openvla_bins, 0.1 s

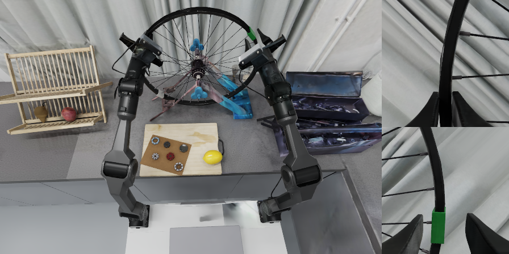R 216 -310 683, -23 -92 33, 69 -39 -61, 42. L -153 -326 704, 16 -92 36, 71 36 61, 11. Camera 904, -2 -51 -86

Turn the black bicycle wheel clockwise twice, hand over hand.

127 124 130 128 129 128 108 128 128 128 128 128 128 0
